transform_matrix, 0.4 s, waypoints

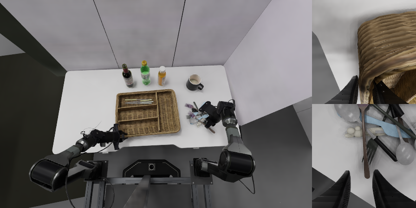R 240 -365 130, -4 0 -100, 68 -73 -3, 26. L 175 140 68, 15 -52 -84, 99 7 13, 17. Camera 29 -39 1012, 35 -1 -94, -2 -100 1
right matrix: 0.732 0.680 -0.042 0.240 0.681 -0.733 0.003 -0.365 -0.028 -0.031 -0.999 0.130; gripper: 0.026
left matrix: 0.015 0.989 0.149 0.175 0.849 0.066 -0.524 0.140 -0.528 0.134 -0.839 0.068; gripper: 0.017

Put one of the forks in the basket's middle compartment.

right matrix: 0.674 0.739 -0.015 0.245 0.739 -0.674 0.005 -0.365 -0.007 -0.014 -1.000 0.032; gripper: 0.027
left matrix: 0.014 0.989 0.149 0.175 0.849 0.067 -0.524 0.139 -0.528 0.134 -0.839 0.068; gripper: 0.008
